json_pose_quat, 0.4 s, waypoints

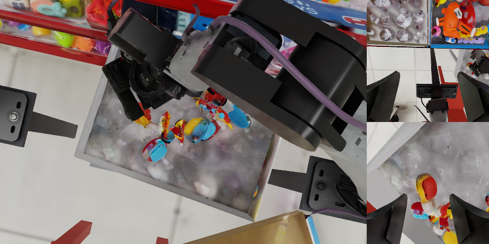R 78 63 75, -14 38 -91, 67 -64 -37, 65. L 276 360 538, 45 1 -89, 3 -100 1, 87. Camera -5 5 948, 7 -2 -100, 22 -98 4
{"right": {"position": [0.078, 0.063, 0.075], "rotation": [0.209, -0.906, -0.369, -0.009], "gripper": 0.065}, "left": {"position": [0.276, 0.360, 0.538], "rotation": [0.000, -0.973, -0.014, -0.231], "gripper": 0.087}}

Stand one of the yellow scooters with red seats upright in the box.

{"right": {"position": [0.065, 0.069, 0.047], "rotation": [0.202, -0.904, -0.378, -0.009], "gripper": 0.066}}
